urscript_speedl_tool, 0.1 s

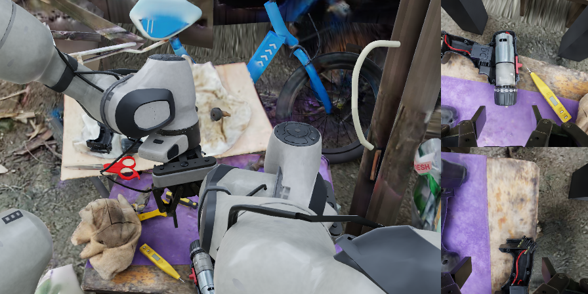R 116 819 568, 1 100 6, 4 6 -100, 88. L -63 806 650, 8 95 -31, -97 1 -23, 62. Camera 913, 0 68 74, 100 0 0

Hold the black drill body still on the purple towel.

speedl(in_tool([-0.013, -0.002, 0.011, -0.06, -0.06, 0.00]), a=5) # right
rq_move(1) # right
speedl(in_tool([0.000, 0.000, 0.000, 0.00, 0.00, 0.00]), a=5) # left
rq_move(75) # left
